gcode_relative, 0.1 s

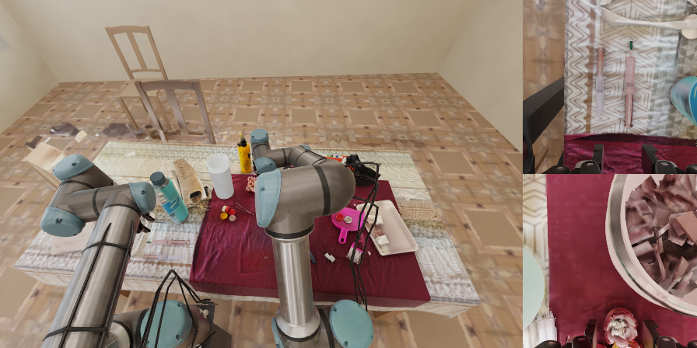R 621 -4 26, 0 -1 -100, -100 9 0, 46. L 284 385 231, 0 -21 -98, 100 0 0, 38. Camera -78 -31 929, 64 3 -77, 1 -100 -3

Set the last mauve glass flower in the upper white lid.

T1 G91 G1 X0.0 Y0.0 Z0.0 A0.0 B0.0 C0.0 S41.6
T2 G91 G1 X0.0 Y0.0 Z0.0 A0.0 B0.0 C0.0 S37.9
